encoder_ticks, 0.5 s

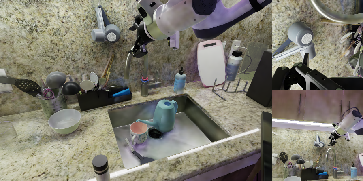R joints -19 16 7 -106 -113 170 47, 754 -127 404, 82 -33 -47, -27 51 -82, 87. Camera 377 427 592, 45 -72 -53, -84 -54 0
1832,2225,2128,841,757,3977,2584,87

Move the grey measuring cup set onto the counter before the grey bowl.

1828,2387,2167,1043,503,3927,2701,87
